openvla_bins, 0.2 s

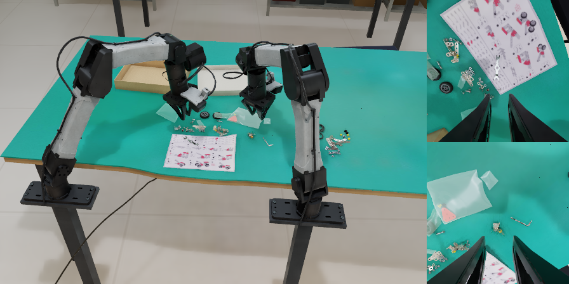R 150 -96 1387, 11 65 75, 73 46 -51, 37. L -92 -91 1345, 14 79 60, -62 54 -57, 25. Camera 927, 0 -76 -65

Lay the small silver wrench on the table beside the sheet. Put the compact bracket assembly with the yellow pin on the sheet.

127 135 135 127 128 128 93 140 145 141 127 130 131 63
